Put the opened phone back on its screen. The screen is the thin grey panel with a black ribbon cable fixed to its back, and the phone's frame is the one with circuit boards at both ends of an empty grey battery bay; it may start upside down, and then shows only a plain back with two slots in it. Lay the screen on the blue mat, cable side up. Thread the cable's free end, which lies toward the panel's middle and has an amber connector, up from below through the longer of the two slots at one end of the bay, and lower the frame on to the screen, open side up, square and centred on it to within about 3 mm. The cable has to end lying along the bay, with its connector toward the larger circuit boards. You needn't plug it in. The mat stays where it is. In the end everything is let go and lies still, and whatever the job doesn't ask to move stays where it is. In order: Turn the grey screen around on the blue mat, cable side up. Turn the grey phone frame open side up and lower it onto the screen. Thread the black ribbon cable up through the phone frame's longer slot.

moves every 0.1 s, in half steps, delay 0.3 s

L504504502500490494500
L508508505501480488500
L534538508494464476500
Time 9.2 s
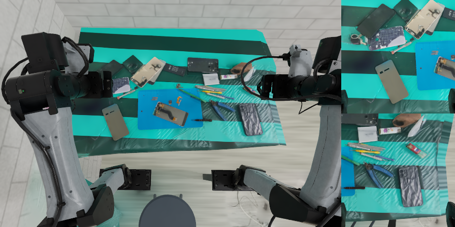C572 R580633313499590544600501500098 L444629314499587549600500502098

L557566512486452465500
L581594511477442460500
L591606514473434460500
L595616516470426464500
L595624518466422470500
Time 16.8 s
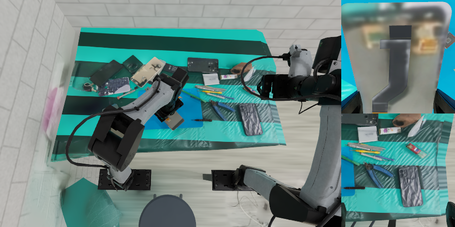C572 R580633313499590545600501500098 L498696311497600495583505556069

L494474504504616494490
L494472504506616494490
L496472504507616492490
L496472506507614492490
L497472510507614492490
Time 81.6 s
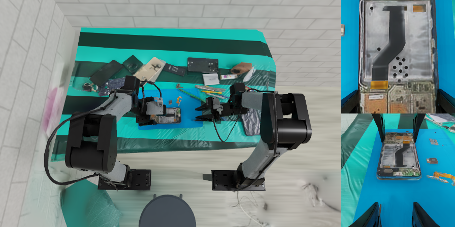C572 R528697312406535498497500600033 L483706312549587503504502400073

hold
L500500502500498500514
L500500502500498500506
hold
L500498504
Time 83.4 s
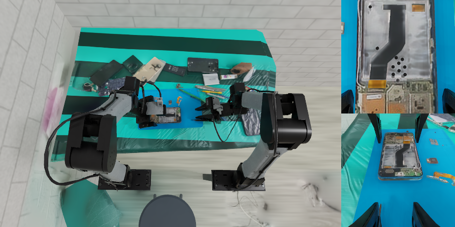C572 R528697312406535498497500600033 L483706312549587503506501400087

L466412492
L445408486496506500500
L435426482492500499500
L437446478488498499500
L464472472488500499500
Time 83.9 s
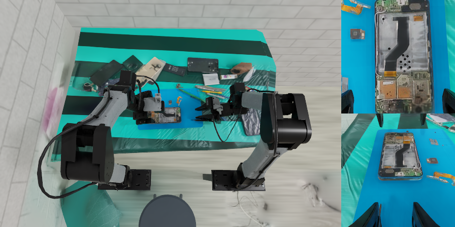C572 R528697312406535498497500600033 L479693315549587508505506400087

L486486475490502497500
L501494480492504497500
L505494486494502498500
L505494492
L504494494
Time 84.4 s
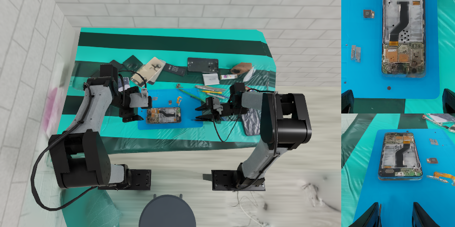C572 R528697312406535498497500600033 L470687313548587506506503400087

L504494496
L502494498
L502496500
L504496500
L502498502
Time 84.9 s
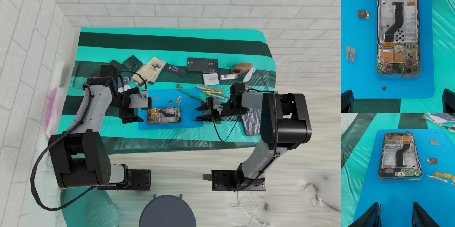C572 R528697312406535498497500600033 L471686312548587504506501400087

hold
hold
hold
hold
hold
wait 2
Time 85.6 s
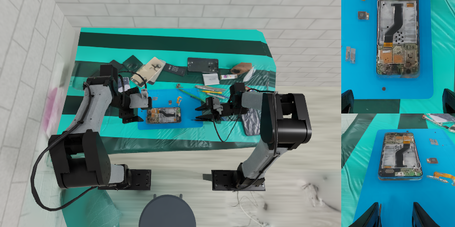C572 R528697312406535498497500600033 L471686312549587504506501400087

hold
hold
hold
hold
hold
